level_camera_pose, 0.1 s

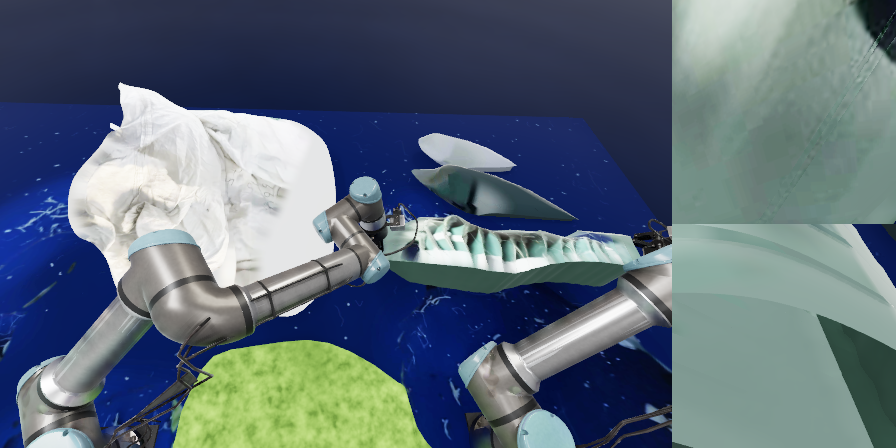R 984 887 524, -53 82 21, 37 0 93, 87. L 199 915 535, 29 96 -3, -10 0 -100, 63. Camera 996, 5 82 57, 100 -6 0
R746722381447582521537500593087 L550729384529596497490500400063

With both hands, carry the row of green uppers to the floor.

R745733380446581521537500593087 L551740383530595497490500401024
